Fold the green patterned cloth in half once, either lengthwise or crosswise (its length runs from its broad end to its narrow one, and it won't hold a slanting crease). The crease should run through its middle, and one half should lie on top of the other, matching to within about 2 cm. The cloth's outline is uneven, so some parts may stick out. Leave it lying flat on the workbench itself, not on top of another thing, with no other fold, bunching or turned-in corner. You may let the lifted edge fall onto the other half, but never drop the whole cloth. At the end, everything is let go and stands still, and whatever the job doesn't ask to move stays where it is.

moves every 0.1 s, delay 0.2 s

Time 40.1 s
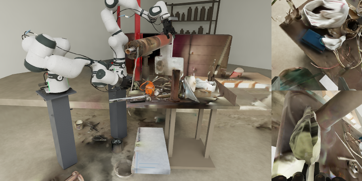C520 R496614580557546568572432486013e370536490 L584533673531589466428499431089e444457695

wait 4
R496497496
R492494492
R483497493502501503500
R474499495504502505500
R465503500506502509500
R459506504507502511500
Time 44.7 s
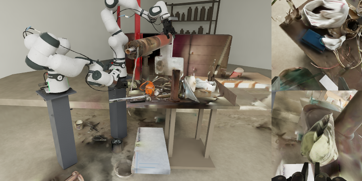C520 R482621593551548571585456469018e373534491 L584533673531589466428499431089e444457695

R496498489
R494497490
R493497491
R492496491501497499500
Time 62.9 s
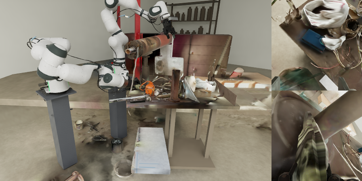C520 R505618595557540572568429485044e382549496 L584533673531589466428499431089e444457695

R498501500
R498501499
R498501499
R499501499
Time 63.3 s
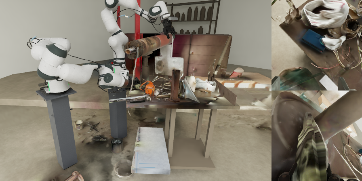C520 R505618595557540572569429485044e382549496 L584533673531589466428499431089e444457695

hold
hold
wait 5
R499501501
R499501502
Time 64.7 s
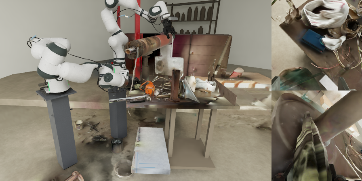C520 R504618596555541573572432485060e382547496 L584533673531589466428499431089e444457695

R485494503500499509500
R484495502500499508500
R484496502501499508500
R489496500501499506500
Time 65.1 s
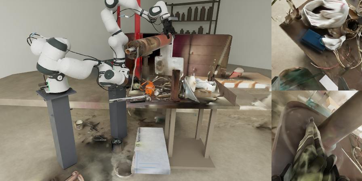C520 R500617597549545574578438486063e383541495 L584533673531589466428499431089e444457695

R490497499501500504500
R490496498501501503500
R490496498501501503500
R489497498501501503500
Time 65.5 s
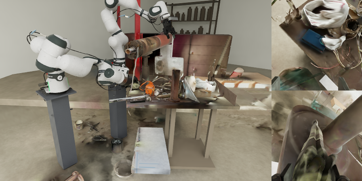C520 R497617598546548575581443488063e383537495 L584533673531589466428499431089e444457695

R489499497501501503500
R489500497
R491500496
R494499496
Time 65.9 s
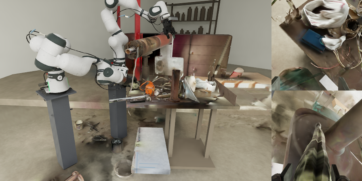C520 R495616599544548575582444487063e382536495 L584533673531589466428499431089e444457695

R496499496
R498499497
R498499497
R499499497
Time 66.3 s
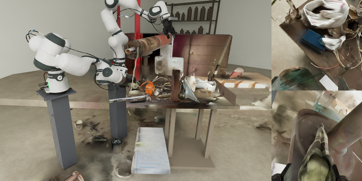C520 R493617598544549575583445487063e381535494 L584533673531589466428499431089e444457695

R499499498
hold
hold
hold
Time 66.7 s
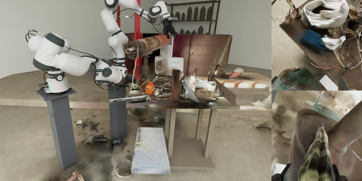C520 R492616598544548575583446486063e381535494 L584533673531589466428499431089e444457695

hold
hold
hold
hold
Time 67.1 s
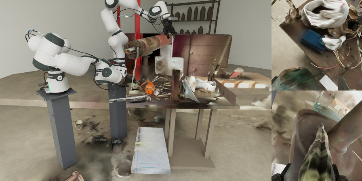C520 R492616598544548575583446486063e380535494 L584533673531589466428499431089e444457695

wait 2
R502500501500501503500
R504500501501502507500
R505500502501503510500
R506499503501503512500
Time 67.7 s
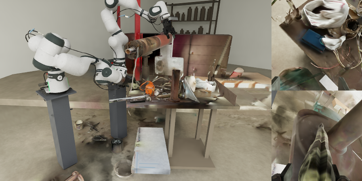C520 R492616598544549575583447485063e381535494 L584533673531589466428499431089e444457695

R507499505501503514500
R508500505502503516500
R508500505502503517500
R508501504502503518500
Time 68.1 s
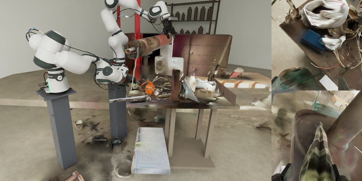C520 R493616598542551575588456480063e382532495 L584533673531589466428499431089e444457695

R507501504501502513500
R506501503501501509500
R505501503500500505500
R504500503501500503500
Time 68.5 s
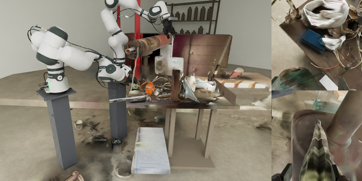C520 R494616598538555575592469476063e386527496 L584533673531589466428499431089e444457695

R504500503
R504500503
R504500503
R503500502
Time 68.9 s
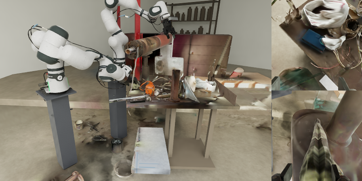C520 R494616599537555575593472475063e386526497 L584533673531589466428499431089e444457695

R502500501
hold
hold
hold
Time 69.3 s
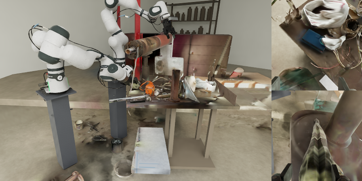C520 R495616599536555575593473475063e388526498 L584533673531589466428499431089e444457695

hold
hold
R499500499500500500479
R499500499500500500479
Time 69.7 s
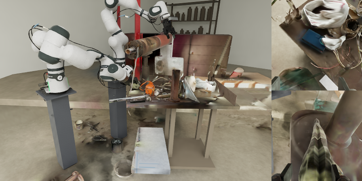C520 R495616599536555575593473476063e388526498 L584533673531589466428499431089e444457695

R499500500500500500481
R499500500500500500492
hold
hold
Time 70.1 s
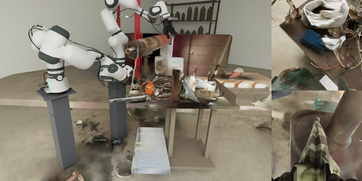C520 R495616599536555575593472476042e388526498 L584533673531589466428499431089e444457695

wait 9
R502497498498498493500
R505494497496495487500
R507493495495495481500
R509492495494495477500
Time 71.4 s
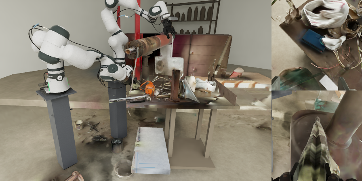C520 R495616599536555575593470478042e387526497 L584533673531589466428499431089e444457695

R509493495495497474500
R509495497496497473500
R509497499498498473500
R510497499499498473500
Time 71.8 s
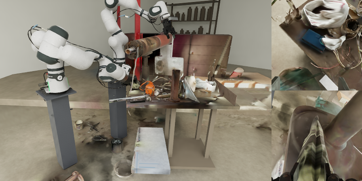C520 R496615597541555573586451488042e386527497 L584533673531589466428499431089e444457695

R510496500500499472500
R510496500500500472500
R508496501501501471500
R506497501502502471500
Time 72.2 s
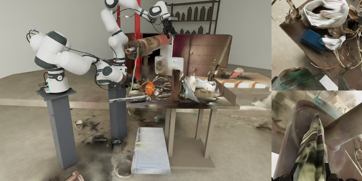C520 R497616595549549572573432497042e382534495 L584533673531589466428499431089e444457695

R504497502502503473500
R504498502503504475500
R503498503503505479500
R503499503503505482500
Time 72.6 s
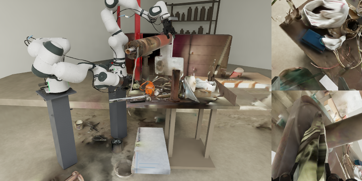C520 R496617595558539571554416502042e376547493 L584533673531589466428499431089e444457695

R505498503503505487500
R506497503503504491500
R507496503503503494500
R506496502502503496500
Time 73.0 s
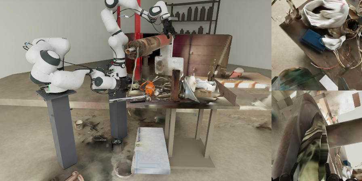C520 R495618595564531570542409502042e371557494 L584533673531589466428499431089e444457695

R506497501503503496500
R505498501503502497500
R504499501502502498500
R502499501
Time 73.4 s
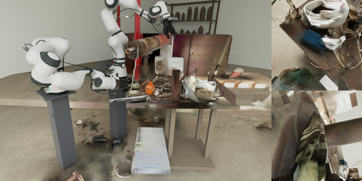C520 R496617595566529569539408501042e371559495 L584533673531589466428499431089e444457695

R501499502
R499499504
R499499505
R498499506
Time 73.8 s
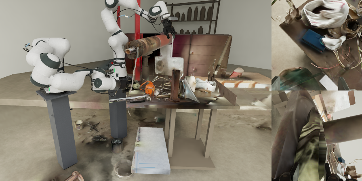C520 R497617594568528568538407500042e370561495 L584533673531589466428499431089e444457695

R498499506
R498499505
R498499505
R499499504
R499499504
R499499503
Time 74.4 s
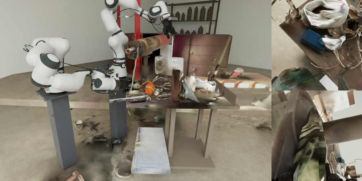C520 R497617594568527568538407499042e370562495 L584533673531589466428499431089e444457695

R499499503
R499499502
hold
hold
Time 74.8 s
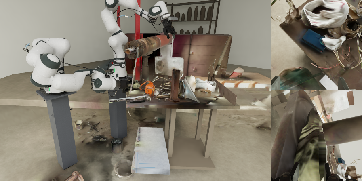C520 R496617595568527569538408499042e370562495 L584533673531589466428499431089e444457695

hold
hold
hold
hold
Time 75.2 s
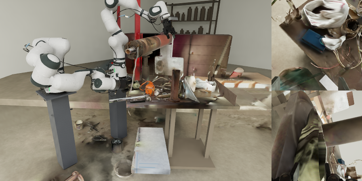C520 R496617596568527569538408499042e370562495 L584533673531589466428499431089e444457695

R498498500501500505500
R495496501502499511500
R493494500502499515500
R493493494500499518500
R493495491497498520500
R492496491495497521500
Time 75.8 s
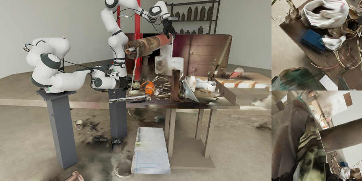C520 R495615600565526571546411491042e372561495 L584533673531589466428499431089e444457695

R492497495493496522500
R492499499492496522500
R494501496492496518500
R496502495491496515500
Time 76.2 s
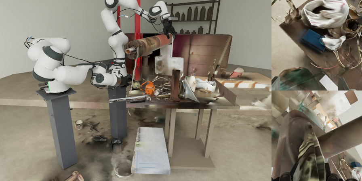C520 R493613603560533573561422485042e377550494 L584533673531589466428499431089e444457695

R498503493492497512500
R499503493492498511500
R500503493492498510500
R501502494492498509500
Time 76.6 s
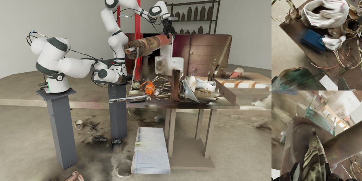C520 R492613606553540575571431486042e383540495 L584533673531589466428499431089e444457695

R502502494492498508500
R503501492492498507500
R504500489492498505500
R505499486492498503500
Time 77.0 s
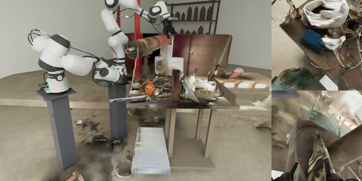C520 R491614609550543575576436486042e387537497 L584533673531589466428499431089e444457695

R505499484492498502500
R505499483492498502500
R505499484493498502500
R506499483493499501500
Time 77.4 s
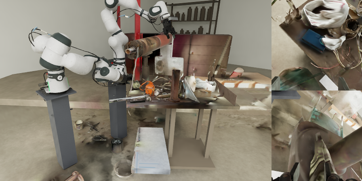C520 R490614610548544575577438487042e388535497 L584533673531589466428499431089e444457695

R507499484493499500500
R506500486494500499500
R504501490495500499500
R503501495
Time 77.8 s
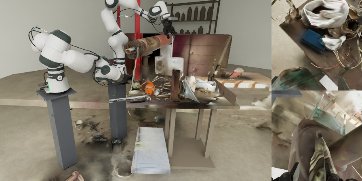C520 R491614608547548574579439489042e389531498 L584533673531589466428499431089e444457695

R501501498
hold
hold
hold
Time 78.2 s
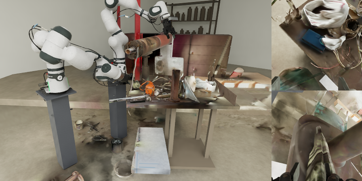C520 R492614606546551573579439492042e390526499 L584533673531589466428499431089e444457695

hold
hold
hold
hold
